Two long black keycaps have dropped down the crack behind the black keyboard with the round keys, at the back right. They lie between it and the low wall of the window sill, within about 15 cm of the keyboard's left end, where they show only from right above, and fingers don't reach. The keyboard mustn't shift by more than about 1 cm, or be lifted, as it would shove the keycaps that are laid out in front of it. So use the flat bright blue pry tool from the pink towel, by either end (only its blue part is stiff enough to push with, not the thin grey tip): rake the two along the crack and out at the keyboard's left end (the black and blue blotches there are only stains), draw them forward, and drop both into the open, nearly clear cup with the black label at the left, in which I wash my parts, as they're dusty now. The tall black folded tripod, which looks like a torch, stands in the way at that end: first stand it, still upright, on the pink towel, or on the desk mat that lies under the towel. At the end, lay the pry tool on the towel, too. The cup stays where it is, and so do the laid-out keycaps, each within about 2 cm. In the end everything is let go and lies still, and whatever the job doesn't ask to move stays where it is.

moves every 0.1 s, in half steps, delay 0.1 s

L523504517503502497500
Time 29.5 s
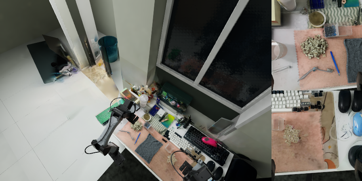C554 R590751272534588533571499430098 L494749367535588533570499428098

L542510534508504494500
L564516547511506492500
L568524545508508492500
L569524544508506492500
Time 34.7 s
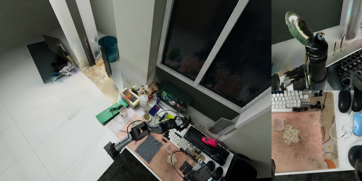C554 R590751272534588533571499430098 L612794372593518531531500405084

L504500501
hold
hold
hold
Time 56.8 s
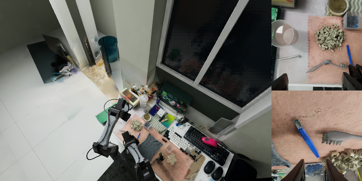C554 R501818341527585546421491561026 L480761373525591532579500438064

L507488510503498494500
L507488510506498494500
L507488510506498494500
L506488508504498496500
L506488508504498496500
L506488508506498494500
L506488508504498496500
L506488508504498496500
R507510493497500500500 L506488508504498496500
R513518487494500497500 L506488508504498496500
R514518486494500497500 L506488508504498496500
R511520489494502497500 L506490508503498494500
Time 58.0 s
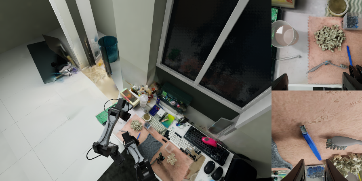C554 R502820339528585544421494561026 L480760374526591533579500438064

R510522493 L504494507503498494500
R510524493494502500500 L504496504
R508518494 L503498503
R507514499497502500500
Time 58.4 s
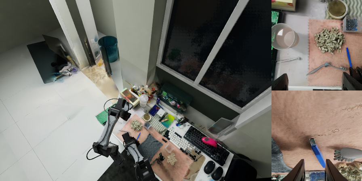C554 R502823338529586542421497561026 L481760374527590534579500438064

R506514500
R507518499496502499500
R507520499
R506514500
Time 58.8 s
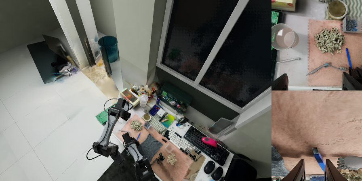C554 R503826337530586540421500561026 L481760374527590534579499439064

R504506501
R506506500
R507506501
R507506501
R504506501
R504506501
R506506500
R504506501
R506506500
R507506501
R506506500
R506506500
R504506501
R507506501499502501474
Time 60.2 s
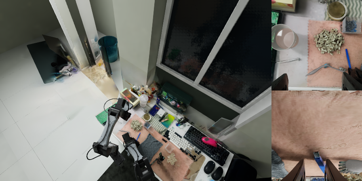C554 R503826337530586540421500561026 L481759374528590534579499439064

R506506500499502501474
R504506501499502501493
R503506500
R504506501
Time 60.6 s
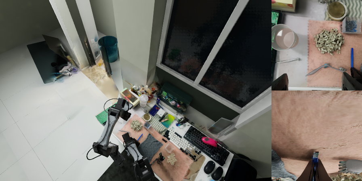C554 R503826337531586540421500561005 L481759374528590534579499439064

R504506501
R504506501
R504506501
R504506501
R501506499
R500506500
R500506500
R500506500
R500506500
R500506500
R500506500
R500506500
R500504500
R501504499
R501476504506504506497
R501446507513506510497
R504418510518510516497
R510390513525514520497
R510368516531516523497
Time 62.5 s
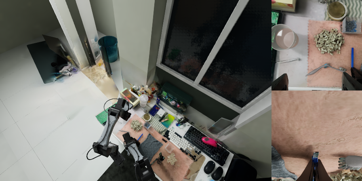C554 R503823338529587541422496563005 L481759374528590534579499439064

R506392511525512517497
R518404510523518517497
R534406511523526520497
R534406514523526520497
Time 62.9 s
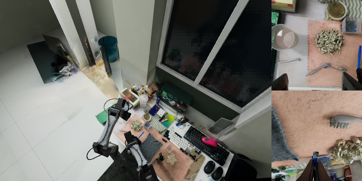C554 R507812339526585545429485569005 L481759374528590534579499439064

R541396521527534524497
R547396524528538525497
R557392528531544528497
R562388528533548530497
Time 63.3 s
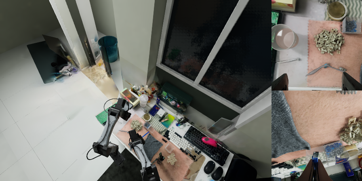C554 R516805340527585545444476579005 L481759374528590534579499439064

R564388524533548530497
R562388520533548530496
R564388516533548530497
R564388513534548528497
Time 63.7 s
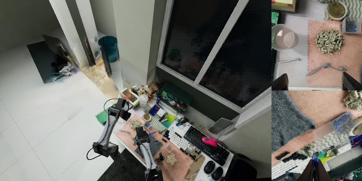C554 R528797342529585544469465588005 L481759374528590534579499439064

R565388511537548528496
R564390510535548527497
R564394507535548527497
R562394508538548527497
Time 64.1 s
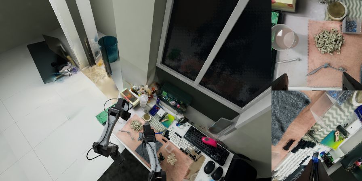C554 R540790343531584544496455589005 L481759374528590534579499439064

R562398506538548527497
R564398504538546527497
R564398504540546525497
R562400506538546524497
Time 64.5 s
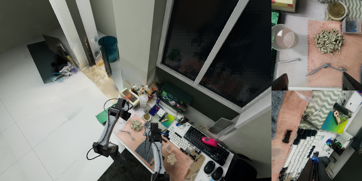C554 R551784344532583545523447581005 L481759374528590534579499439064

R562402506540546523497
R564404507541546524496
R566414507540546523497
R566416507540546523497
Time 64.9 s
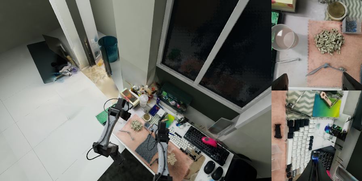C554 R563777345535581548547441566005 L481759374528590534579499439064

R566422510540544523497 L520504517504504496500
R569430513540544523497 L541508535511508492500
R562440514535540521497 L561514544513514487500
R555446516533536518497 L575522541508516486500
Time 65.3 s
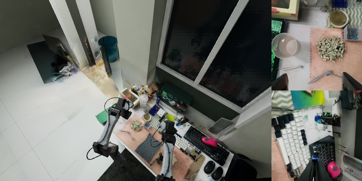C554 R575772346538578550566439544005 L485759381532585542578502437064

R547448516533532516497 L579526540506518486500
R548446514534530514497 L582526534506518483500
R551444514534530514497 L586524530506520483500
R552444513533530513496 L588524525506520483500
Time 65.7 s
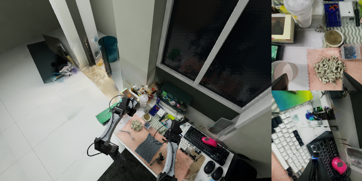C554 R584770347540576552576441527005 L498761389543577546572502430064

R555444513533530513496 L591524520507522482500
R557444511534530514496 L592526516507522482500
R555444510534528511497 L588526508506522483500
R558442507535528513497 L591526503504522482500
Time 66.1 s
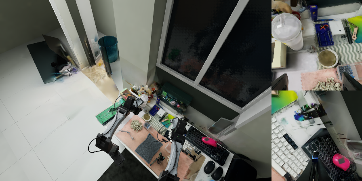C554 R594769349543573553583445509005 L511763394556567548563502423064

R559442506535530513496 L593526497504524482500
R555442504534528511497 L586526493503522483500
R558442501534528511497 L586528487503524483500
R562442500537530511497 L591526483506524483500
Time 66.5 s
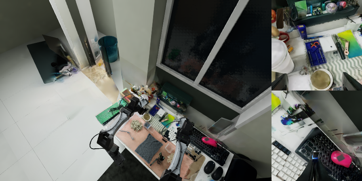C554 R604768348546570554587451491005 L525764396569556547555503416064

R557442500534526508497 L581526479503522486500
R561442496534528511497 L579528472503524486500
R565440494537530511496 L582526469504526482500
R558440496534526508496 L572526467501524487500
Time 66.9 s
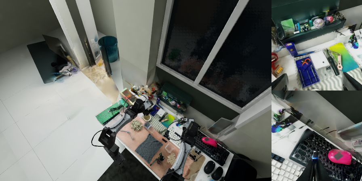C554 R615766348549567555587459472005 L538764394580542543545506411064

R561440490535528510496 L572532456500526489500
R566438490538528510497 L578524453506528483500
R555440490535524507496 L566524456503524486500
R557440486534524506496 L561546450497524492500
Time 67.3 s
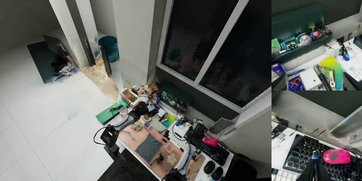C554 R627764345554563556584469455005 L549765389588531535534508406064

R555440484534524506496 L561556448497524492500
R557438486534524506496 L562562446497526492500
R561440479535524507496 L549582453490522501500
R561440479535524507496 L538596462487516507500
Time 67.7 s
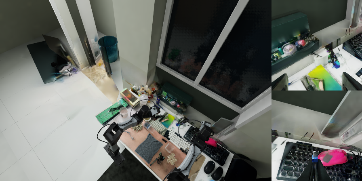C554 R636763342557560556579479442005 L557771382593525525524509403064

R561440476535524507496 L533600467486512508500
R559458483533524507497 L527604467486510511500
R557476489531522508496 L523604469484510513500
R552490493528520508496 L518602470484508513500
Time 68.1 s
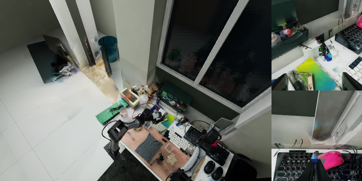C554 R647763338561557555571491431005 L560786379593530520519505402064

R533510507520512508496 L516586473486508511500
R513514516514506506496 L511570475490508510500
R500510523508502503497 L511552477492506506500
R493508521507500501496 L510542479493506504500
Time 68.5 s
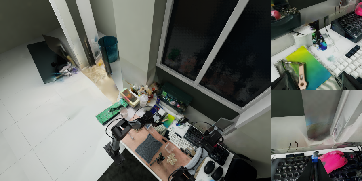C554 R653772339560558554568498427005 L561795377592534517517502402064

R493506516504500501496 L510540479493506507500
R492506514 L507532482494504506500
R489502514503498500496 L508524483494504503500
R487500516 L506522486494504503500
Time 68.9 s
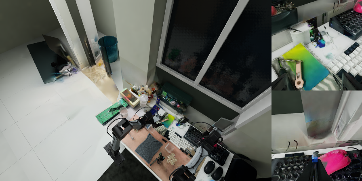C554 R653776340560560554568499426005 L561798376592536516517501401064

R486498517 L507520487494504503500
R486498517503498500497 L507522487496504504500
R484498518 L507522487494504503500
R486496517 L507522487496504504500
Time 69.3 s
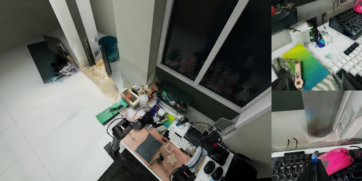C554 R653780340559561553568499427005 L561798376592535516516501401064

R484490516 L507522487496504504500
R486484514 L507520487494504503500
R487480513 L507520487494504503500
R489476511 L507520487494504503500
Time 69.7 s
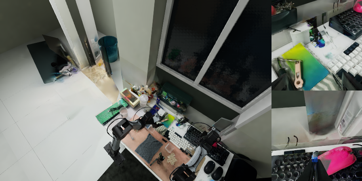C554 R653782341558562553568499427005 L561798376592535516516501401064

R489474511 L507520487496504504500
R489474511 L507520487496504504500
R489474511 L506516489
R489474511 L506514492
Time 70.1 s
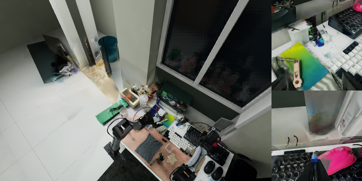C554 R653782341558562553568499427005 L562799376592536515516501401064

R489474511 L506514492
R489474511 L506514492
R489474511 L506512492
R490476510 L506512492
R493476507 L504508493
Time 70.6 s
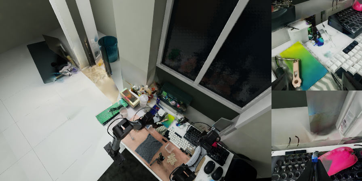C554 R652782342558561554568499427005 L562800375592537515516501401064

R493476507 L503506494
R494476506 L503506494
R494476506 L503506494
R494476506 L503506494
R494476506 L504506496
R493476507 L503506497
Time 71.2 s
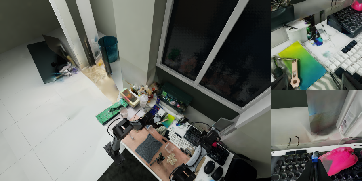C554 R652782342558561554568499427005 L562800374592537514515500401064

R494476506
R494476506
R494476506
R506488523508500492496
R520498540514498486496
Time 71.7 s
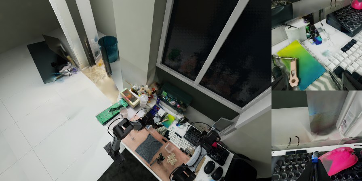C554 R653780343559559555568499427005 L562801374592537514515500401064

R530524552518498482496
R534550557518500482496
R521550544511500489497
R511556531506500494496 L501496501
